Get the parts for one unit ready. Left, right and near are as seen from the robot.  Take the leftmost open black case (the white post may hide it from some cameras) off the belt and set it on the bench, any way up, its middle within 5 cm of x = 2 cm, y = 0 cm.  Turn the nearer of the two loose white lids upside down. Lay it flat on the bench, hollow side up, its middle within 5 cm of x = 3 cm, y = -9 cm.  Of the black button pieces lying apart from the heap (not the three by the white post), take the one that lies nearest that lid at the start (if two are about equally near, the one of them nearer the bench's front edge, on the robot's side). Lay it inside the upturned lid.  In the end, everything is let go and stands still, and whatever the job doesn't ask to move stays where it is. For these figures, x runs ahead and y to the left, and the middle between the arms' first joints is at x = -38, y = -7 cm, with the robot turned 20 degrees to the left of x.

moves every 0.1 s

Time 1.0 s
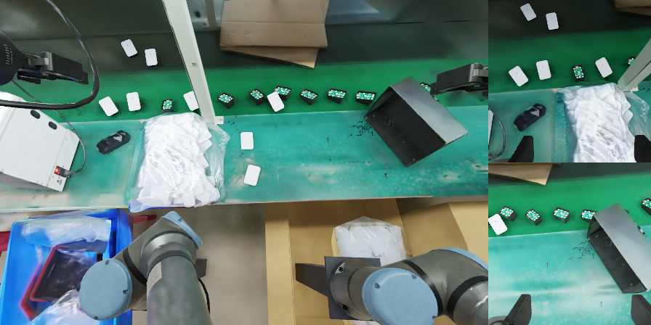C568 R594589323502589546600500495087 L412586331502588548600500496088

L501508505499500500472
L501516510498499500472
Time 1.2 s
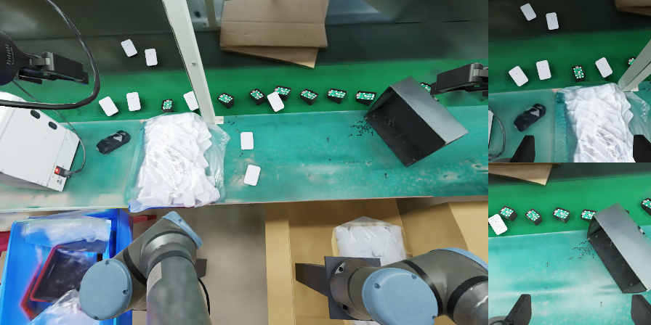C568 R594589323502589546600500495087 L412587332501588547600500497078

L502535521495498500474
L503547527494497500490
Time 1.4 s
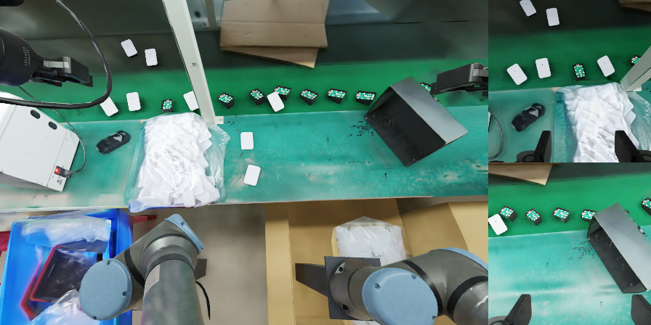C568 R594589323502589546600500495087 L412591334501589546600500498060

L505560535492497499500
L505562537492497499500
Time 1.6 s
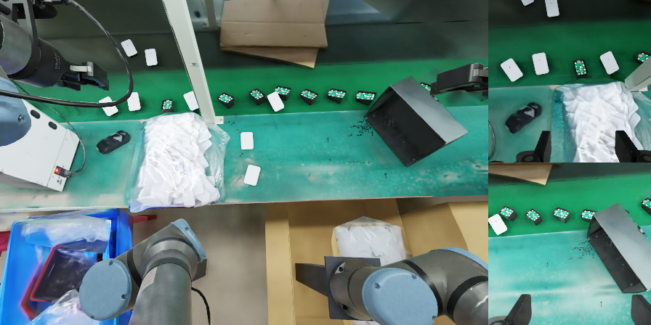C568 R594589323502589546600500495087 L413604342500591540600500500060

L505564539491497499500
L505564539490496500500
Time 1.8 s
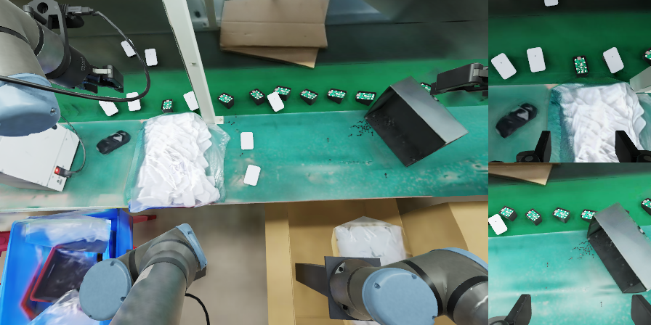C568 R594589323502589546600500495087 L414615349500594535600499502060

L505563541490496499500
L506562542489496499500
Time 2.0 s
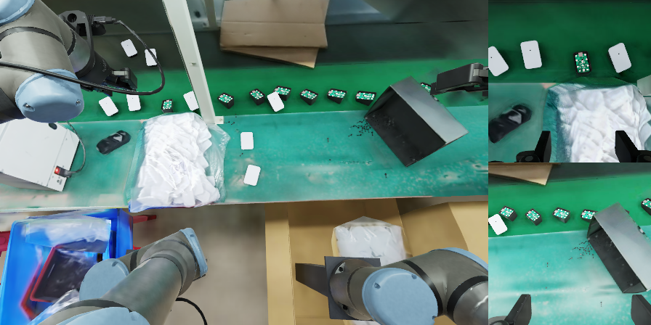C568 R594589323502589546600500495087 L415627357500596529600499505060

L505559544490496499500
L506559544489496500500
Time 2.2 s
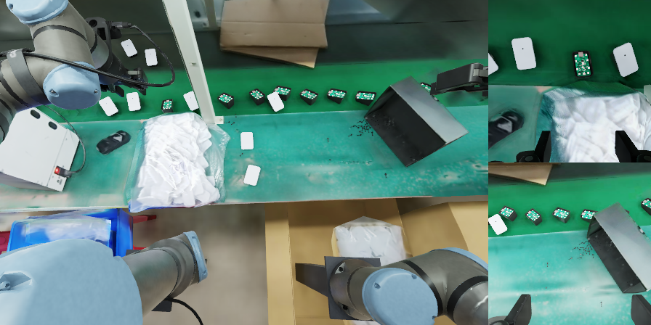C568 R594589323502589546600500495087 L416638365500598522600498508060

L505559546489495500500
L506559546488495499500
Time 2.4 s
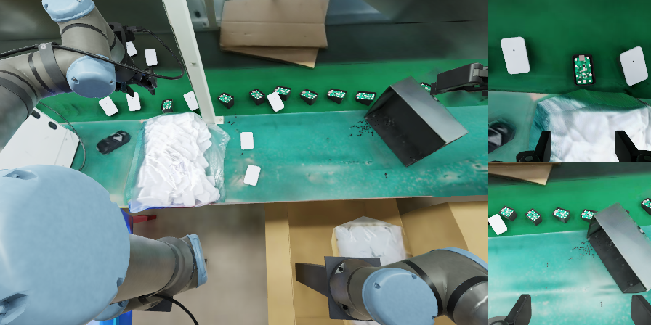C568 R594589323502589546600500495087 L417649373499599515599499511060

L506558546488495499500
L506558545488496499500
